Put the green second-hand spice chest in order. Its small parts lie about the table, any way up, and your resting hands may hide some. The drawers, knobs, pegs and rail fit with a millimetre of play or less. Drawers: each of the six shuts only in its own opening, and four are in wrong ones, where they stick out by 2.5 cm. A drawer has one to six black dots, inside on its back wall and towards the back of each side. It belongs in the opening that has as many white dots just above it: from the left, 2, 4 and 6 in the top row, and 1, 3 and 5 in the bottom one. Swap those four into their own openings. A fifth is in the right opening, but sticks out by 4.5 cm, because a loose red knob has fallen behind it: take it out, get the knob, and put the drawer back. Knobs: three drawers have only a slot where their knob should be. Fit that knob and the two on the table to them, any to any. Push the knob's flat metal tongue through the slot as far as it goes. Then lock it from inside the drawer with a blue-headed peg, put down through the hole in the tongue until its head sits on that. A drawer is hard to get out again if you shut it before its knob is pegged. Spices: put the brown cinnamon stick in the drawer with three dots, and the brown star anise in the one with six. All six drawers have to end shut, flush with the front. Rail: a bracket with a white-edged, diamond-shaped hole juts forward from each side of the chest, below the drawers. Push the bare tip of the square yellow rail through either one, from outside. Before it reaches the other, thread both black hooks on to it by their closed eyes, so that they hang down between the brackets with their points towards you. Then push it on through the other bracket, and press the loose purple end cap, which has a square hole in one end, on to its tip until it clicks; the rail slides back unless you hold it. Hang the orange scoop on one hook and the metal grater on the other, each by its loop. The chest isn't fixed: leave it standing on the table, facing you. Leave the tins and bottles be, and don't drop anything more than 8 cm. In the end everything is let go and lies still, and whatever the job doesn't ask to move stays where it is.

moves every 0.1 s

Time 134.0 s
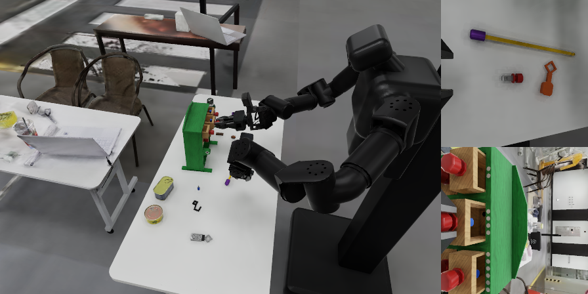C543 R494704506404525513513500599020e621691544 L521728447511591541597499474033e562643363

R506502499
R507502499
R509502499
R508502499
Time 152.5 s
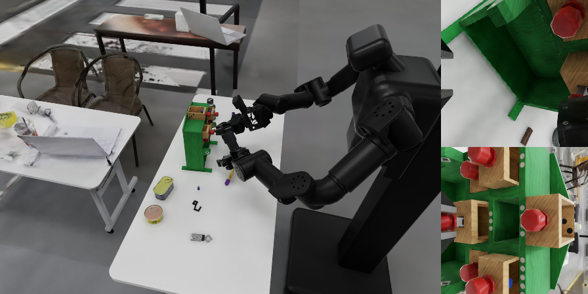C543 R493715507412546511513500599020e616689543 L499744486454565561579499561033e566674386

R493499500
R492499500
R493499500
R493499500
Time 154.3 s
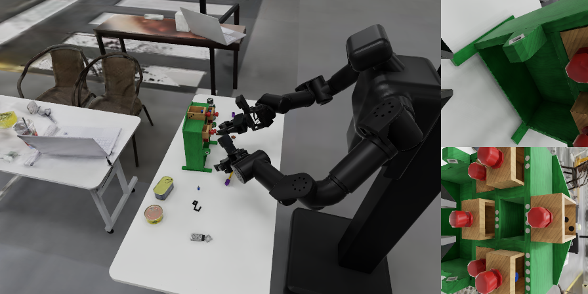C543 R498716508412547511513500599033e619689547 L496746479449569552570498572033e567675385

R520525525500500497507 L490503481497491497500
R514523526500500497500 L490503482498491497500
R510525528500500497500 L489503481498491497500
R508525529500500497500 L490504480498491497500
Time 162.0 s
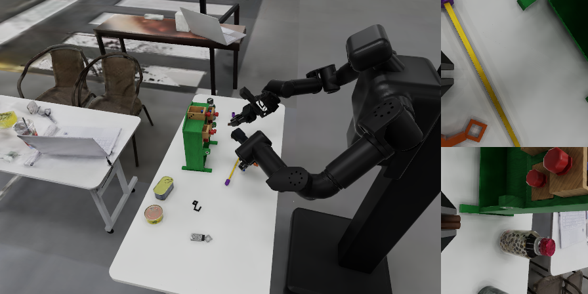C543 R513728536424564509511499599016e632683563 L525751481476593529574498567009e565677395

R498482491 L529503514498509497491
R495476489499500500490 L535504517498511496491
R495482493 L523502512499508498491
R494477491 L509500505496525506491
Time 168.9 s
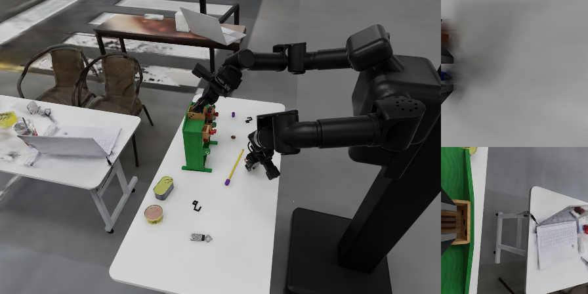C543 R471686509435575509513500599023e580645540 L535757486482594529414499449023e548642413

R506487499 L500476500
R506484499 L488475494502496501515
R506484500 L477481485503493502515
R504488500 L482491486501494502511e499500479
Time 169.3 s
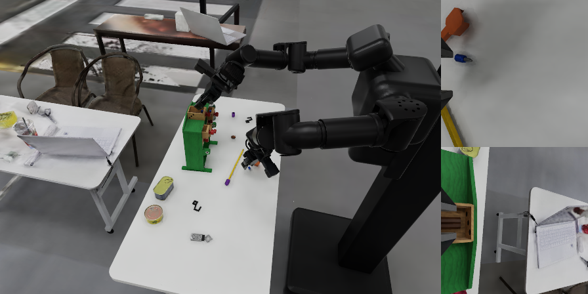C543 R473681509435575509513500599023e581645542 L529749482479593529417498444037e547637407

R515495496497504497507 L484493488501495502500e500503481
R529501492495509493507 L482494486503494501500
R527504491495508493505e506511508 L481495485502494501500
R524515491495507493500e507511508 L482496487502495501500
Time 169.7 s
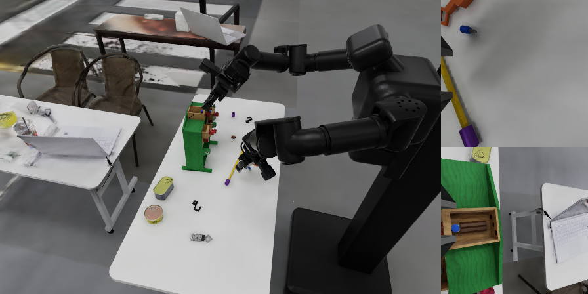C543 R482681506442581510524505597029e582649543 L522747476475592529421498438038e547638400

R524521495496508493500 L480496486502494502500
R526525491495508493500 L477496483502494502500
R525528490495508493500 L479497484502494502500
R525529490494508492500e508513506 L477497484502494502500
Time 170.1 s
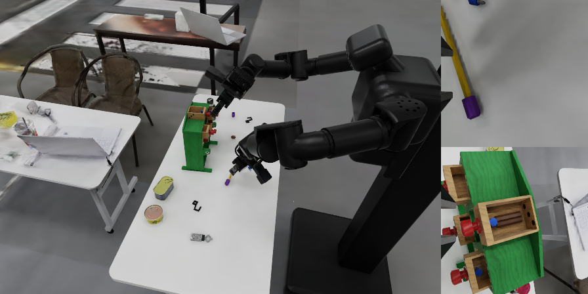C543 R492690502452587511536508593029e586656544 L514746470470591530427498432038e548637395

R524529490494508492500e507508508 L478498484502494502500
R522528495497508493500 L478498483502494502500
R523528493496509492500 L478499483502493502500
R524530491495508492500 L478499483501494502500
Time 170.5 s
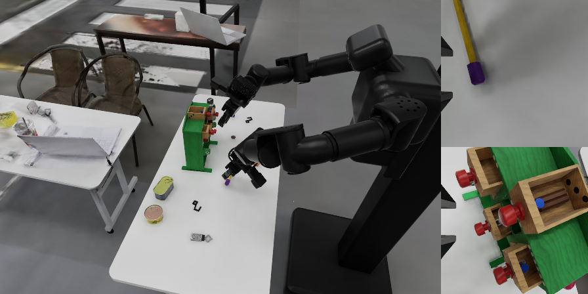C543 R500699500462592511547509588029e588660545 L506745464465589529432498426038e549637391

R523530489494508492500e506507505 L479500484501494502500
R523530491495509492500e506504506 L478499483502493502500
R520528494497508493500 L480500483502494502500
R521528492496508493500 L479500483502494502500
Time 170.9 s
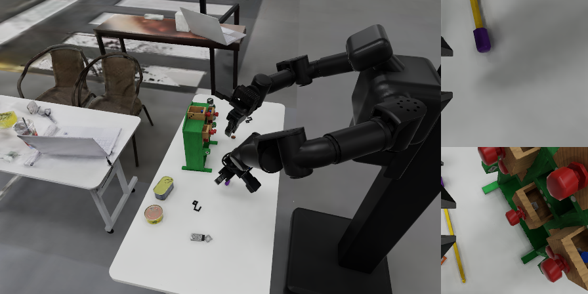C543 R508710497473596508559510580029e590663547 L497745457460588527439497421038e549638388

R523531491495509492500 L478499484502494502500
R522530491495508492500 L479499484502494502500
R522530492495508492500 L479500484502494501500e503507493
R522530491495508492500e505505502 L479500484502493501500e503508493
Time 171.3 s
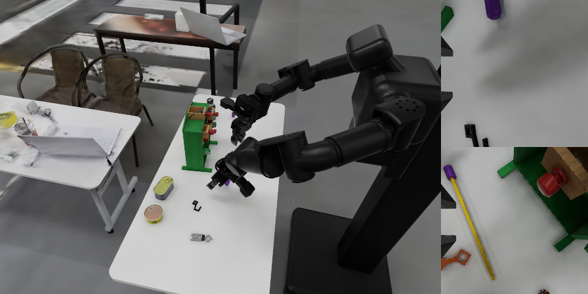C543 R517722494484599504570509571029e594669546 L489745450456586526446498416038e550639386

R522530490495508492500e503502502 L479500484502493502500
R519528494496508493500 L480500485502494502500
R519528493495508493500 L479500484502494502500
R520529492495508493500 L480500485502494502500
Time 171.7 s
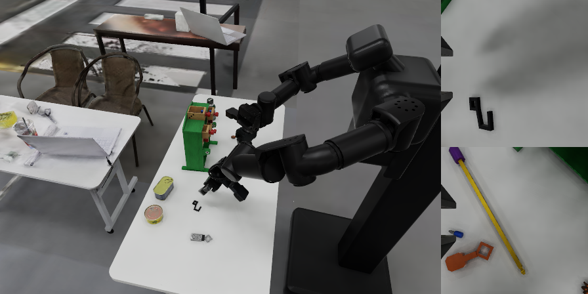C543 R526735490496600497579505561029e596671545 L479745443451584523454498411038e551641385

R513518494497505496500e500498502 L487500491502496501500
R509514495498504497500e496493504 L490500493502497500500
R506511500499504498500 L490499493501497501500
R507512499498504497500 L490500493501497501500
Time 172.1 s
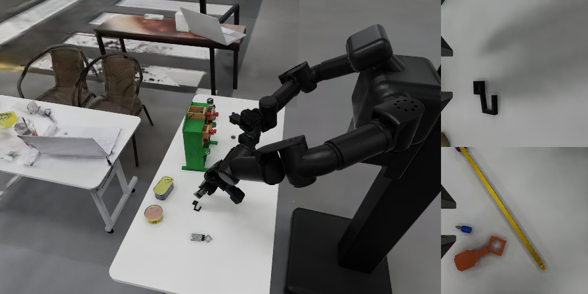C543 R530740488500600493583503556029e596671545 L475744439449583522458499409038e551642384

R507512498498503497500 L492500495
R505510498498503498500e496494502 L493500496501498501500
R504508497498502498500e494490503 L495500498
R502505502501501499500 L496500499
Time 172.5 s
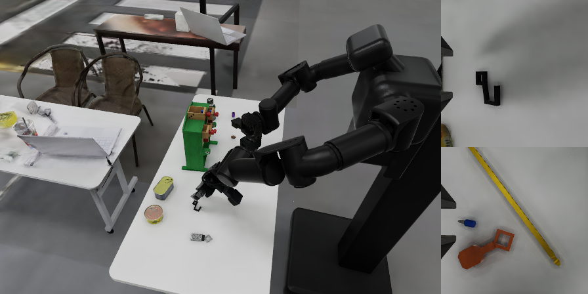C543 R533745486505599490585501552029e595671546 L472745437447582522461499408038e551643385

R501504501500502499500 L496499499501499500500
R503506499499502499500 L496500498501498500500
R503506498499502499500e497496501 L497500498
R502503498e496495501
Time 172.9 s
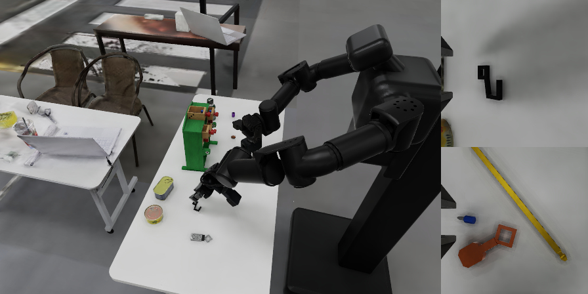C543 R535747486507599489587500550029e595670546 L471745435447582521462499407038e551643385

R498500502 L499500502
R498499501 L500500502
L501500502
L501500502
L500500502
L500500502
hold
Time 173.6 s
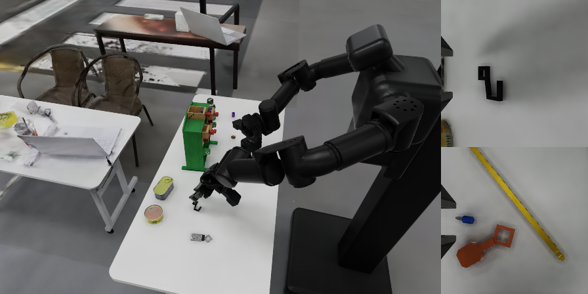C543 R534747486506599490587500550029e594670546 L471745436447582521462500407038e551644386

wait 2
R498505501500503500500 L499512502
R497510503500506500500 L498522502
R498512503500507499500 L499526501500501499500
R500508501500504499500 L499517499
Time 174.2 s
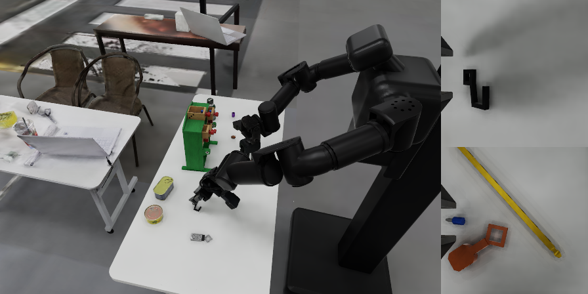C543 R533750488505599490590500544029e595671545 L470752437448582522462501408038e551648390

R499509501500505500500 L499510498
R498511502499507500500 L499508499
R499513502499506499500 L499508499
R500508501500504499500 L500505499
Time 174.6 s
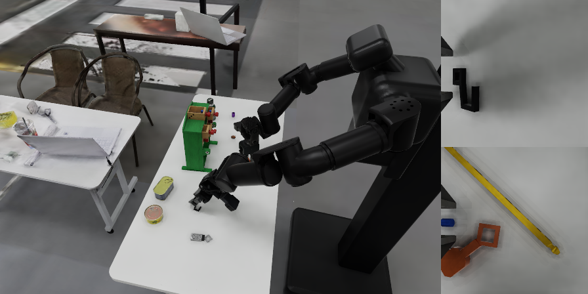C543 R532753489504599489592500538029e595672544 L470754437448582522462501408038e552650392

R501506500 L500504499
R500506500 L499504499
R500508502 L499504499
R501506501 L499502499
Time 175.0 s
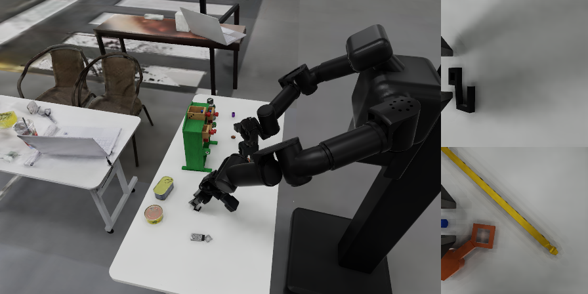C543 R532755489504599489593500537029e596673543 L469756437448582522462501408038e552652393

R501505501 L500502499
R500506500 L500503499
R500505500 L500502499
R502504500
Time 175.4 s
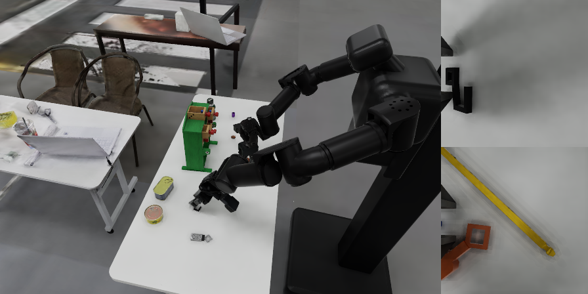C543 R531757490504599489593500537029e596673542 L470756437448582522462501408038e552652393

R502503499500500500471 L499500499499500501462
R502502499500500499471 L500500499499500501462
R501502500500500499482 L501501500500501500473
R501501500500500500492 L501501500500501499483
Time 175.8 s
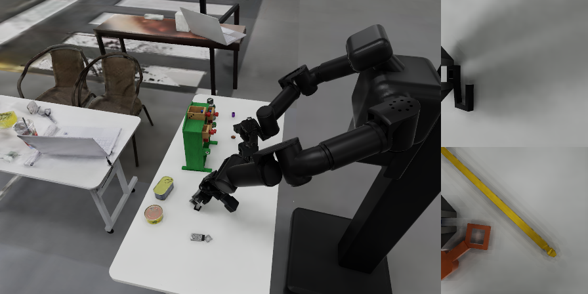C543 R531757490504599489593500537009e596673542 L469756437447582523461500408018e552652393

R501501500500500500492 L500501499500500500483
R501501500500500500492 L500501498500500500483
hold
hold
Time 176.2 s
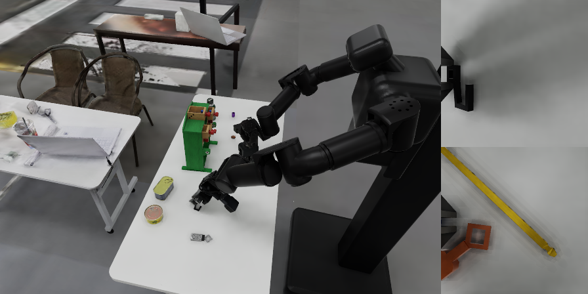C543 R532757490504599489593500537009e596673542 L469756437447582523461501408018e552652393

hold
hold
R501490500 L501490499
R501479500 L501478499
R495473502504496506492 L503476505500505501490
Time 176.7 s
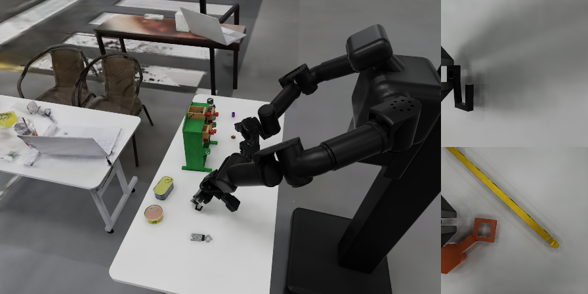C543 R532753490504599490593500538009e596672544 L471753436448583522460500408018e551649390

R488472504508493512492 L507480510501510501490
R488475504510491514492 L513488511501512500490
R487477505511490514492 L513490509500512501490
R486478506511491514492 L514493511500513501490
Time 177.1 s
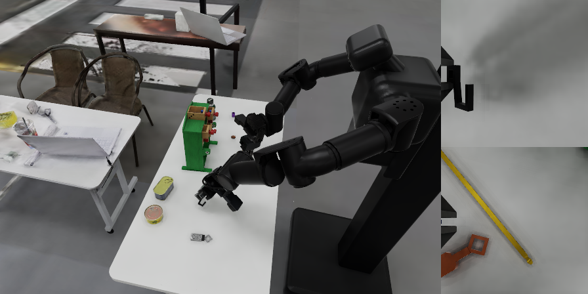C543 R528744492485599504586511549009e595668548 L476749440453583531445500416018e551644385

R485477506511491514492 L515495511501513500490
R486478506511491513492e491482506 L516496511501512500490
R485478507511491514492e490481505 L516496511501512501490
R483477507511490515492 L516497512501513501490
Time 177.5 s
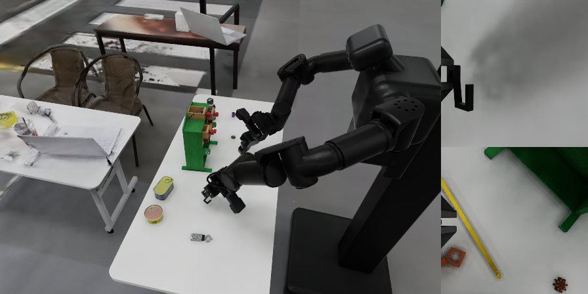C543 R522737494465592515576519562009e592663549 L484749443459583539431500428018e552642383

R484478507511491514492 L515498511501513500490
R484478507511491514492 L515498511501512500490
R484478507511491514492 L515498511501512501490
R485479507511491514492 L516499511501512501490
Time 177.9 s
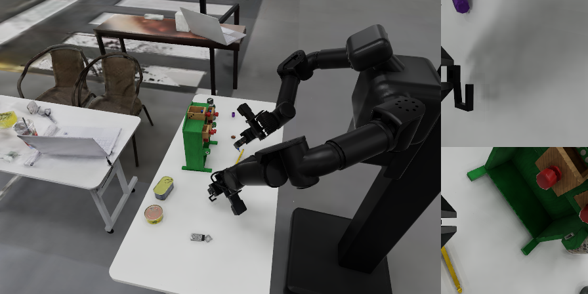C543 R516729497445580523563522575009e590659551 L491750447467583546419500441018e552641382

R485479507511491514492 L516499511501512501490
R485479507511492513492 L516499511501513500490
R484479508511492513492 L516499511501513500490
R484478508511491514492 L516500512501512501490
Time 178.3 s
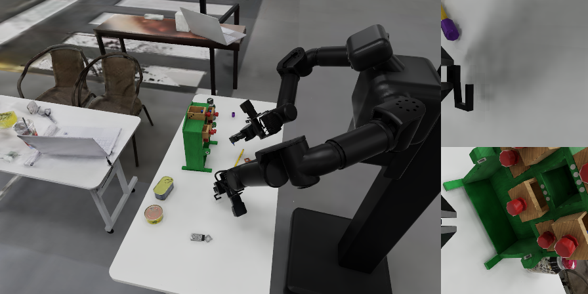C543 R510721499428564526548521585009e589655552 L498751450476582551410500457018e552640382

R484479508511491514492 L517500513501512501490
R483479509511492514492 L517500512501513500490
R483479508510492514492 L516500512501513500490
R483479508511491514492 L508505509500508501490e501507502
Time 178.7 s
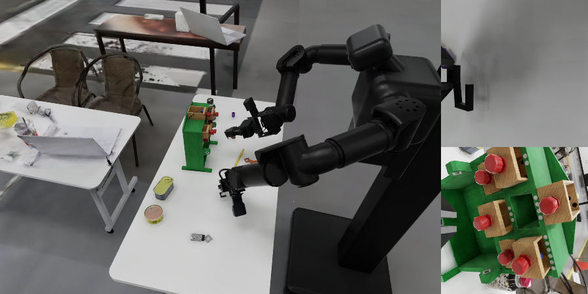C543 R505714501415547524535517592009e589653553 L504752453484582555404501471018e551640383

R484480509511492514492 L502510505e502512502
R485481509510493513492 L500509503
R487484507508494511492 L499505503
R489486506507495509492 L498501505
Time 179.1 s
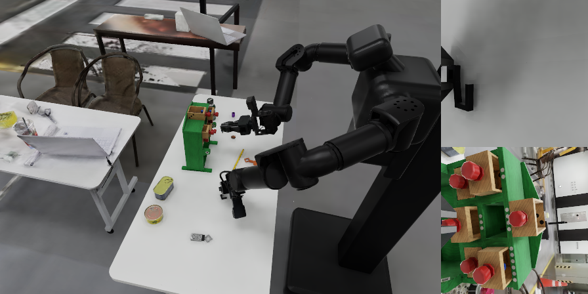C543 R499707504405526518521508597009e588651554 L505756453485583554404500474018e552644383

R493491504504497505492 L498499505
R494492503503498504492 L498498504
R494490503503497505492 L499498504
R493490503504497505492 L499498503
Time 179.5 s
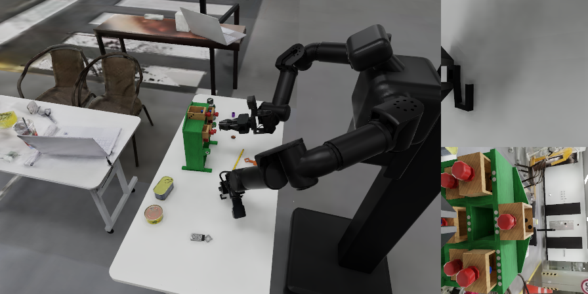C543 R497705505403520515516504599009e588650554 L505756454485583554404500474018e552645384

R493491504504498505492 L499499503
R493491503503498505492 L499499503
R494491502503497505492 L499500503
R496493500502498504492
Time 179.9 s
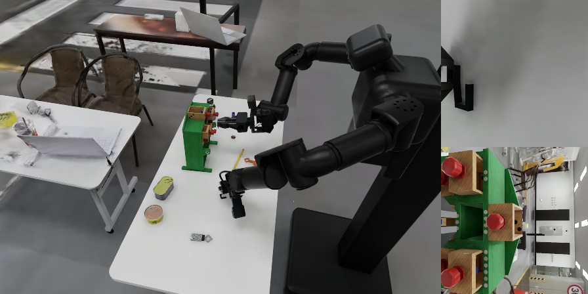C543 R495703506402513513513500599009e588650554 L505756454485582555404500474018e552645384

R497495501 L500500501501500500515
R498497500 L500500500501500500515
R499498499 L500500500500500500513
R499498499
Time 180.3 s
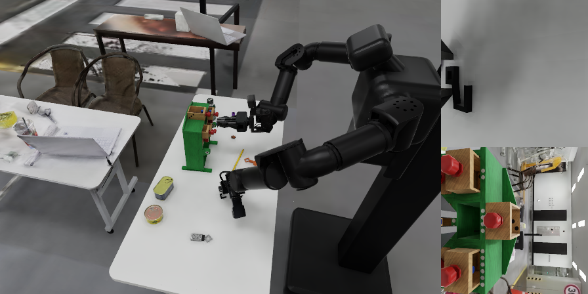C543 R495702506402512513513500599009e588650554 L505756454485582555403500474031e552645384

R499498499
R499498499
R500498499
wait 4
R490500501
R480500503501500501492
R476499504
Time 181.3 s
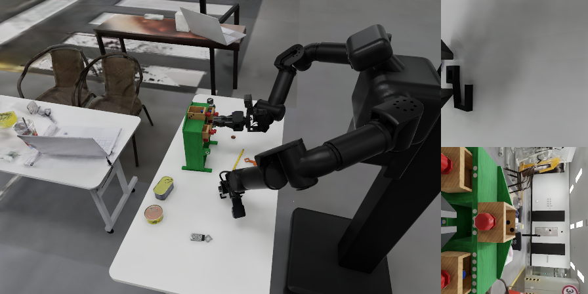C543 R490701507401511513513500599009e587650552 L505756454485582555403500474032e552645384

R479501502500500502492
R485501501
R491505501
R492507501
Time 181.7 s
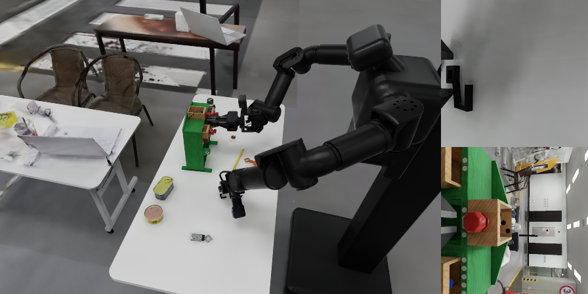C543 R484702507401509512512500599009e587652550 L505756454485582555403500474032e552645384

R495506501
R499506500e504509500
R500507500e505510501
R500510502
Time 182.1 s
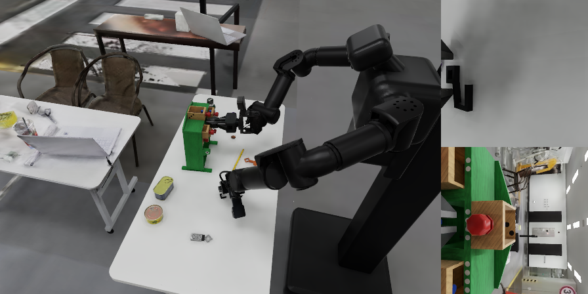C543 R483704507401509512512500599009e587655549 L505756454485582555403500474032e552645384

R500510502
R501507500
R501505499
R502503499
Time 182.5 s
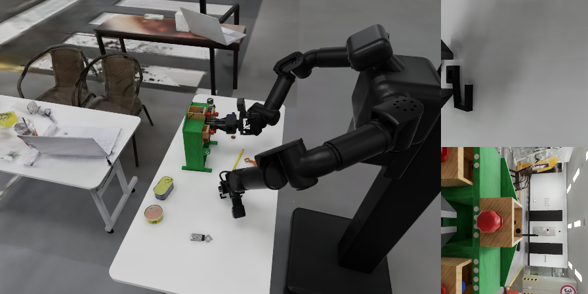C543 R483706508401509513513500599009e588657548 L505756454485582555403500474032e552645384

R503502499
R503502500
R502502500
R501502501
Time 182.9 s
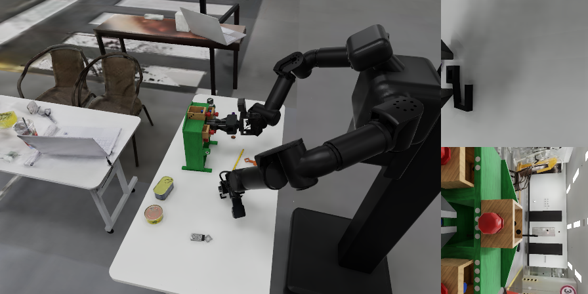C543 R484706507401509512512500599009e588657548 L505756454485582555403500474032e552645384

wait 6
R500501501
R500502501
R500503500
R499503500
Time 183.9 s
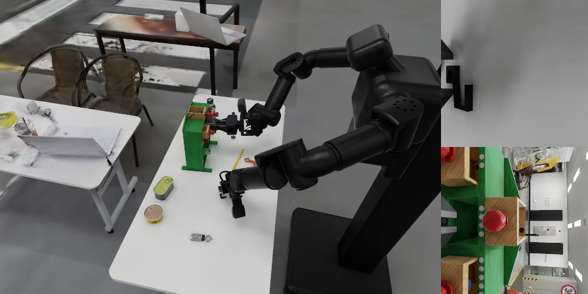C543 R484707508401509513513500599009e588658548 L505756454485582555403500474032e552645384

R499502499
hold
hold
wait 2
R500500499500500500514
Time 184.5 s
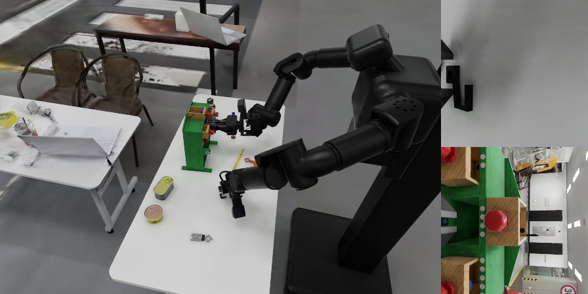C543 R484707508401509513513500599010e588658548 L505756454485582555403500474032e552645384

R500501499500500500511
R500501499500500500509
hold
hold
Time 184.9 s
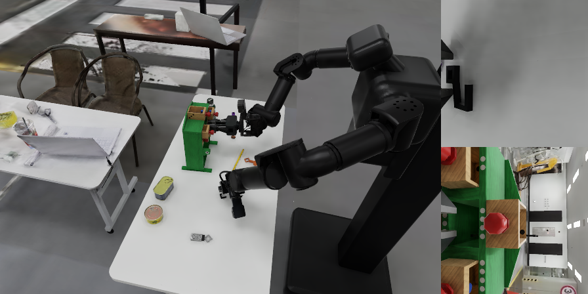C543 R484707507401509512512500599019e588658548 L505756454485582555403500474032e552645384

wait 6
R513494499 L500488500
R525487497 L500476500
R524488484500499496513 L498480500
R515490475499499493513 L499492500
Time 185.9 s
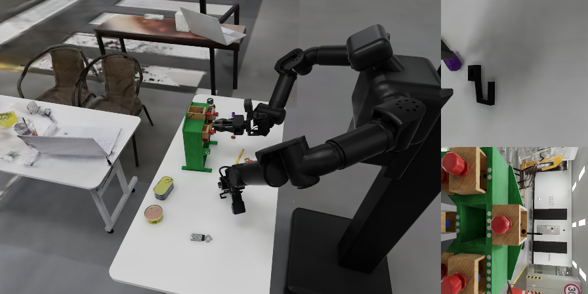C543 R491706506402512514514499599023e589655552 L504750455485582555403500474032e552641382

R510491472498499493509
R504491483499499497500 L501501499
R501494485499499498500e499501498 L501501498
R500497485499500497500e500503497 L501501498
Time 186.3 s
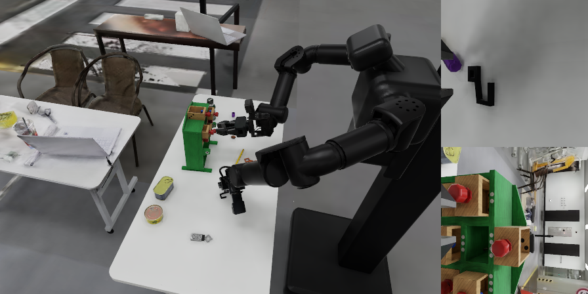C543 R494705497403520513513499599031e587652551 L505750455485582555403500474032e552640382

R501498484499500497500
R501498486
R500497488499500498500
R500497490
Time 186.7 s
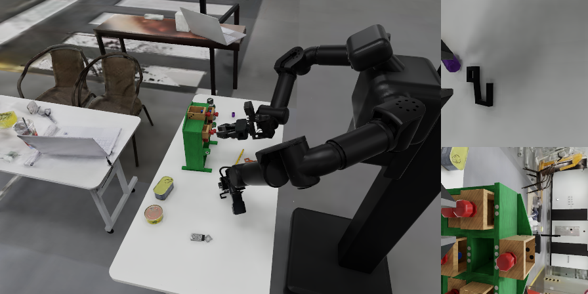C543 R495705493404524514514499599031e586653549 L505750454485582555403500474032e552640381

R500496490499499499500
R500497490
R499496490500500499500
R499496493
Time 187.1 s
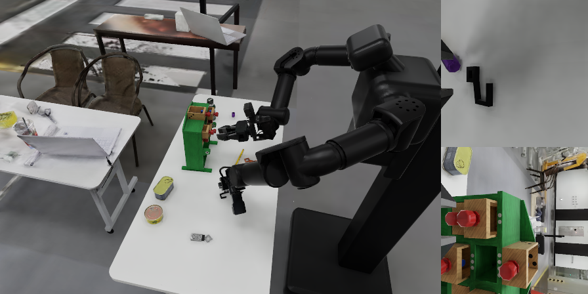C543 R495706490405527514514499599031e585653547 L505750454485582555403500474032e552640381

R499495496e502504502
R499496499e503504503
hold
R499498499
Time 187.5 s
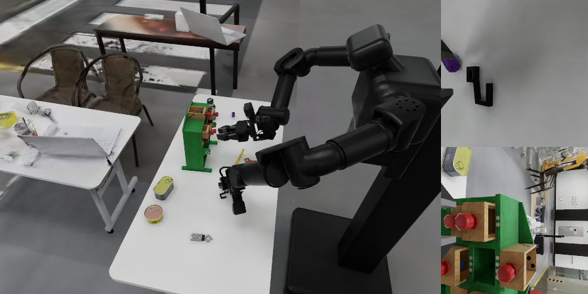C543 R495705489405527514514499599031e586654548 L505750454485582555403500474032e552640381

R499497499
R499497499
R499498499
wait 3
R490499501500499501500
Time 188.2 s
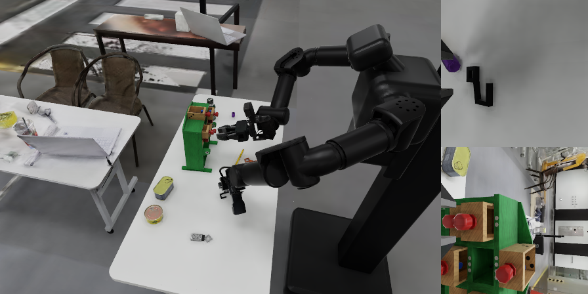C543 R495704489404526513513500599031e586653547 L505750454485582555403500474032e552640381

R481499502500498502500
R481500504
R486501504
R491502501
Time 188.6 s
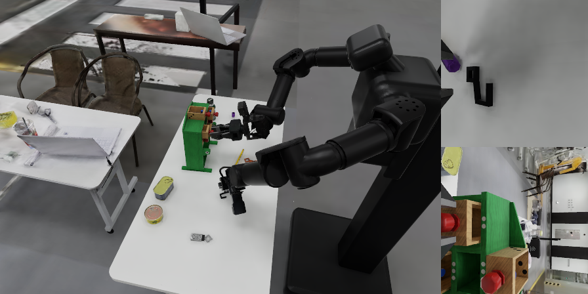C543 R488704490404524512512500599031e585654546 L505750454485582555403500474032e552640381

R494502501e503507499
R497502500500500499495e503507500
R500503502499501499495
R500502503500501500495
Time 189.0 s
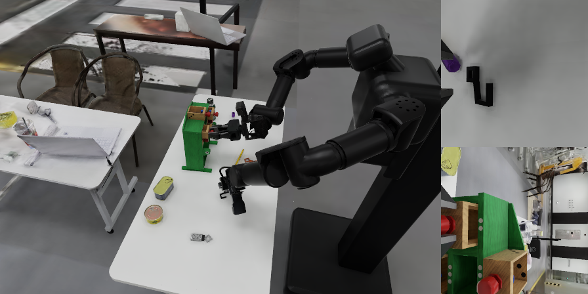C543 R487704490404525511512500599027e586655545 L505750454485582555403500474032e552640381

R500502502500500500495
R500502502500500500495
R501502501500500500495
R501502501500500500495
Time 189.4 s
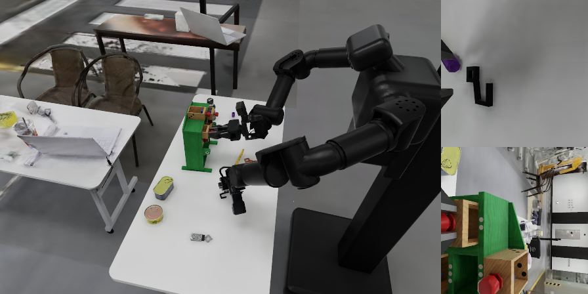C543 R487704490404524511512500599022e586655545 L505750454485582555403500474032e552640381

R500501501500500500495
R500501501500500500495
R500501501500500500495
R500501501500500500495
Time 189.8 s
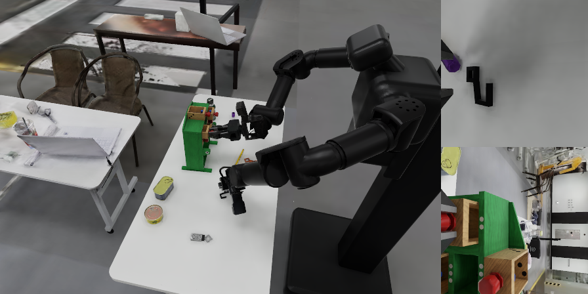C543 R487704490404524511512500599020e586655546 L505750454485582555403500474032e552640381

R503500500500500500509
R506500499
R510500498
R511500497
